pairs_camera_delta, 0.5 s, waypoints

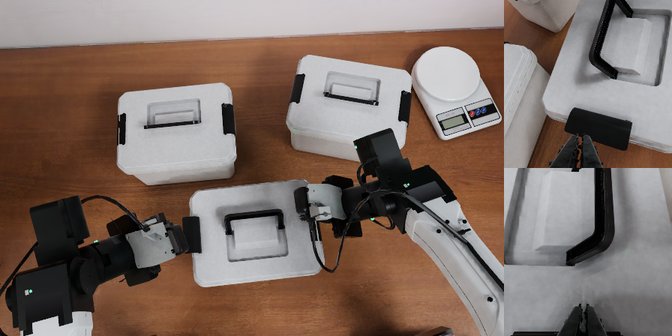R 98 88 758, -70 27 66, -10 -95 29, 0. L -130 108 690, 62 -18 76, 37 93 -8, 0. Camera 913, -4 -33 -94

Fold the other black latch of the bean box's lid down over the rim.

R: position x=-1 y=+12 z=+10 rotation rx=-3.0 ry=+0.8 rz=-0.5 | L: position x=+4 y=+4 z=+4 rotation rx=-0.2 ry=+1.2 rz=+0.5
